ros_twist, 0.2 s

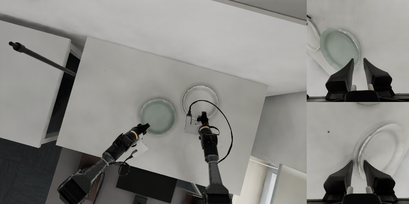R 427 -184 23, 35 8 -93, 91 21 36, 26. L 306 96 74, 28 -22 -93, -73 59 -36, 25. Camera 400 64 1264, 4 1 -100, 27 -96 0

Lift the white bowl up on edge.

right_twist: {linear: {x: 0.002, y: 0.001, z: 0.000}, angular: {x: 0.00, y: 0.00, z: 0.00}}
right_gripper: {position: 0.026}
left_twist: {linear: {x: 0.000, y: 0.001, z: -0.003}, angular: {x: 0.00, y: 0.00, z: 0.00}}
left_gripper: {position: 0.026}
